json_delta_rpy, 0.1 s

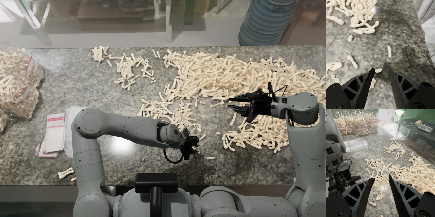R 398 -294 371, 38 75 -54, 89 -45 0, 33. L 291 -180 88, 1 -58 -81, -100 -1 0, 29. Camera -23 -37 1195, 44 2 -90, 0 -100 -2

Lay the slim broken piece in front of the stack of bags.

{"left": {"position": {"x": -1.6, "y": -5.3, "z": -2.7}, "rotation": {"roll": -0.4, "pitch": 0.0, "yaw": 0.1}}}
